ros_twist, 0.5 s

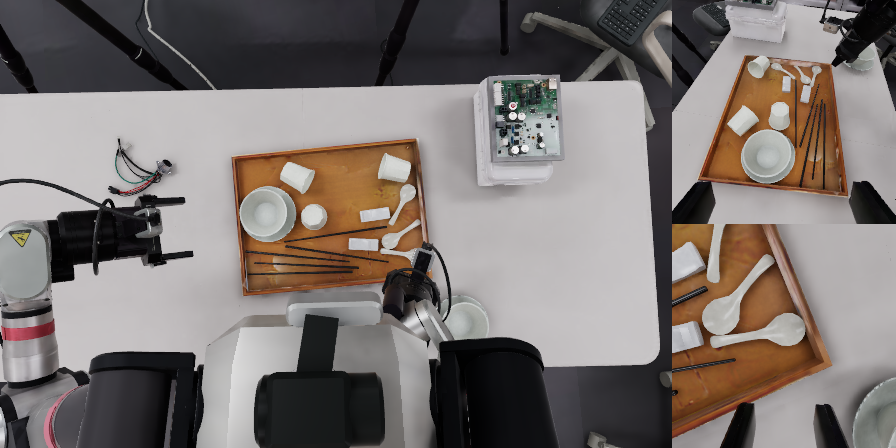R 99 -196 97, 27 -19 -94, -34 -94 10, 38. L 226 262 300, 10 -81 -57, -98 -17 7, 88. Camera 187 -27 1106, 5 0 -100, -2 -100 0

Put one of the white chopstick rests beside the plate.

right_twist: {linear: {x: 0.259, y: 0.108, z: -0.043}, angular: {x: 0.56, y: 0.22, z: -1.75}}
right_gripper: {position: 0.039}
left_twist: {linear: {x: 0.000, y: 0.000, z: 0.000}, angular: {x: 0.00, y: 0.00, z: 0.00}}
left_gripper: {position: 0.088}
